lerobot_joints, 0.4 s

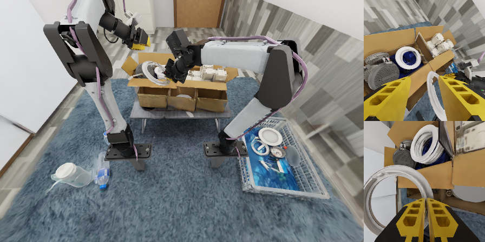R joints 43 80 67 -33 3 57, 292 35 454, 54 44 -72, -8 -82 -56, 4. L joints 5 106 119 -82 47 25, 392 145 561, 32 -70 -64, -57 -68 46, 51. Camera -248 -3 799, 61 -3 -79, -3 -100 2
{"right_j1.pos": 43.4, "right_j2.pos": 80.3, "right_j3.pos": 67.0, "right_j4.pos": -32.5, "right_j5.pos": 2.9, "right_j6.pos": 56.9, "right_grip.pos": 5, "left_j1.pos": 4.9, "left_j2.pos": 105.6, "left_j3.pos": 119.5, "left_j4.pos": -82.4, "left_j5.pos": 46.5, "left_j6.pos": 24.9, "left_grip.pos": 54}

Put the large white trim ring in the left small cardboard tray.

{"right_j1.pos": 49.2, "right_j2.pos": 95.4, "right_j3.pos": 88.9, "right_j4.pos": -51.4, "right_j5.pos": 16.9, "right_j6.pos": 48.9, "right_grip.pos": 0, "left_j1.pos": 7.8, "left_j2.pos": 108.6, "left_j3.pos": 122.3, "left_j4.pos": -82.4, "left_j5.pos": 34.9, "left_j6.pos": 42.1, "left_grip.pos": 53}
